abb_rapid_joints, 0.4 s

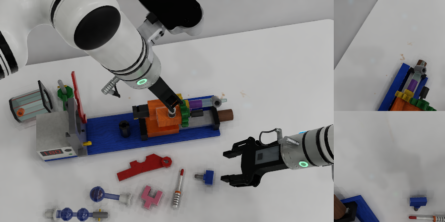R joints 53 70 1 87 -4 10 70, 324 -102 91, 19 58 -79, -95 30 -1, 43. L joints -84 -81 -36 -72 87 -63 0, 418 5 226, 18 -29 -94, -86 -51 -1, 0. Camera 110 55 785, 45 -7 -89, -15 -99 0
T_ROB_R: MoveAbsJ [53.2,70.1,1.1,87.4,-3.8,9.5,70.2], vmax, fine, tool0;
T_ROB_R: g_MoveTo 42.9;
T_ROB_L: MoveAbsJ [-84.2,-80.6,-36.2,-71.8,86.9,-62.8,-0.3], vmax, fine, tool0;
T_ROB_L: g_MoveTo 0.0;

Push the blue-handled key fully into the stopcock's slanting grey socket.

T_ROB_R: MoveAbsJ [49.9,75.5,2.2,81.2,-4.9,10.6,68.1], vmax, fine, tool0;
T_ROB_R: g_MoveTo 42.3;
